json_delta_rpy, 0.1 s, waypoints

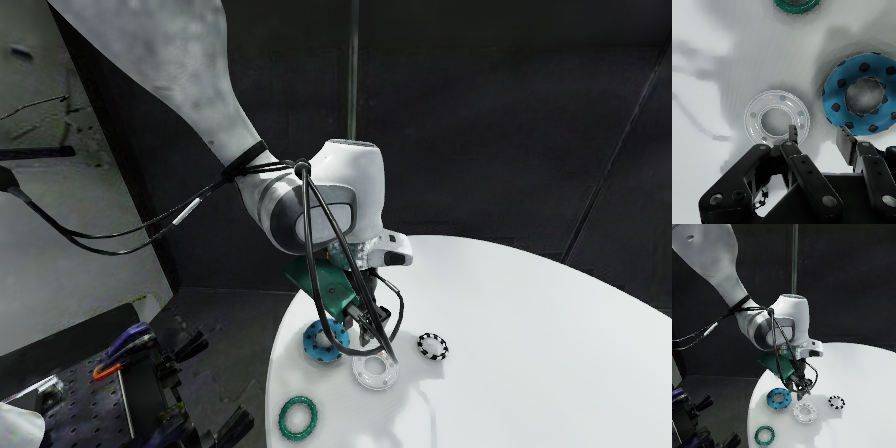R 499 -209 67, -2 -7 -100, 8 99 -7, 44. Camera 254 -417 473, 60 64 -48, 72 -69 -1

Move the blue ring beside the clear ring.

{"arm": {"position": {"x": -19.3, "y": 53.1, "z": 7.9}, "rotation": {"roll": -4.9, "pitch": -0.2, "yaw": 2.4}}}
